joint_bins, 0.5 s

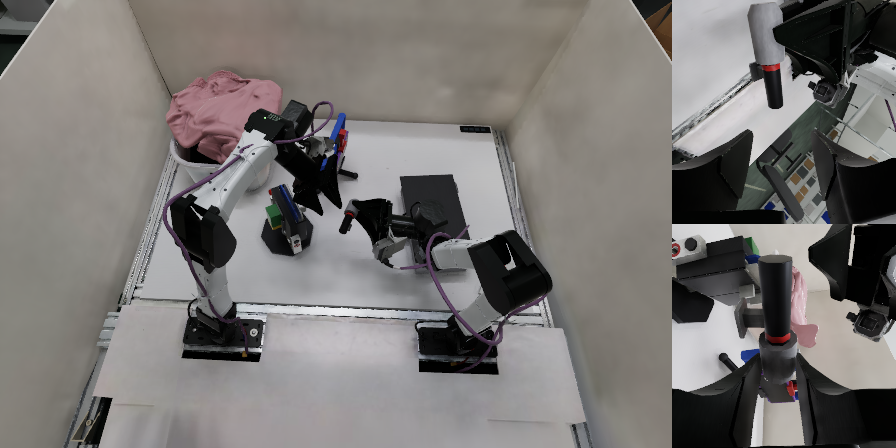R joints 26 91 27 64 -57 -76, 286 -24 192, 11 99 1, 22 -3 97, 32. L joints -26 107 111 -82 43 -21, 252 44 265, -17 -68 -72, -10 -71 70, 59. Camera -200 26 988, 49 0 -87, 4 -100 2

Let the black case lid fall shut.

128 128 128 126 129 127 43 128 128 127 129 129 128 179
